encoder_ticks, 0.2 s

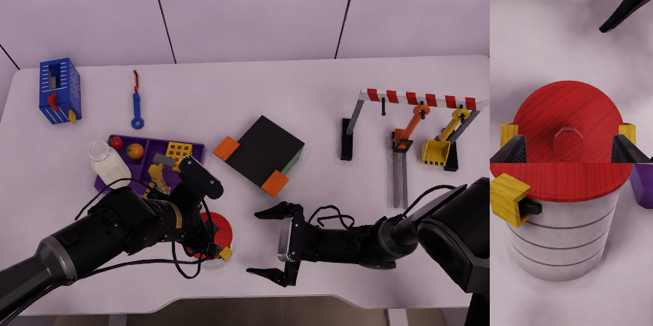R joints 32 116 -27 -47 -58 -1, 212 1 64, 17 88 -45, 98 -17 5, 99. L joints -45 77 -49 3 42 -4, 220 96 168, 28 -28 -92, -70 -71 0, 42. Camera -6 7 850, 44 2 -90, -1 -100 -3
2413,3367,1740,1510,1386,2036,99,1539,2923,1495,2082,2526,2007,42

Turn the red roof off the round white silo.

2408,3429,1712,1484,1335,2033,99,1539,2923,1495,2082,2526,2007,43
